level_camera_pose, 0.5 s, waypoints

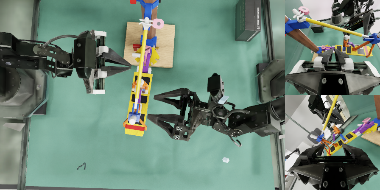R 17 605 74, -97 7 24, 23 66 72, 74. L -58 573 177, 88 46 5, -2 15 -99, 2. Camera 795, -3 98 17, 100 3 0
R504651269403507524523566572074 L486643294588546505498515401002

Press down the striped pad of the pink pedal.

R505650268403507524522566572074 L486643294589546505498514401002
